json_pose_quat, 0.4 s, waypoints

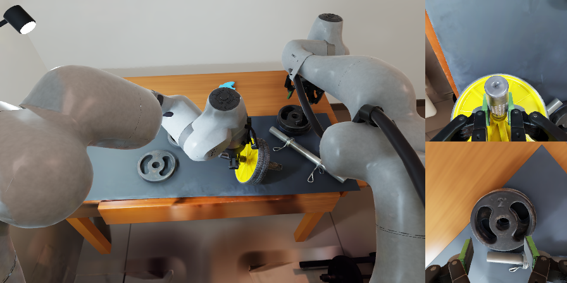R 793 -326 113, 5 2 -100, -66 -75 -5, 74. L 527 -72 111, 22 -13 -97, 97 -6 23, 25. Camera -2 -2 859, 63 1 -78, 0 -100 -1
{"right": {"position": [0.793, -0.326, 0.113], "rotation": [0.020, -0.936, 0.352, -0.021], "gripper": 0.074}, "left": {"position": [0.527, -0.072, 0.111], "rotation": [0.123, 0.725, 0.676, 0.034], "gripper": 0.025}}

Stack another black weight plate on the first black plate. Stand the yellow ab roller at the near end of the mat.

{"right": {"position": [0.733, -0.310, 0.167], "rotation": [0.039, -0.891, 0.451, -0.035]}, "left": {"position": [0.515, -0.046, 0.095], "rotation": [0.215, 0.707, 0.672, -0.048], "gripper": 0.000}}
